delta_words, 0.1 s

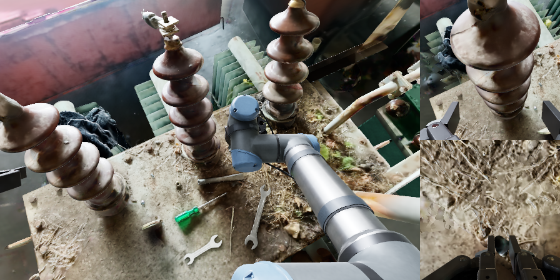R 100 813 307, 1 100 0, 33 0 -94, 17. L -393 425 110, -4 87 48, 100 2 4, 87. Camera 857, 2 92 39, 100 -2 0

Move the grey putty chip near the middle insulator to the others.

R left 15 up 24 near 74 cw 8 close 17
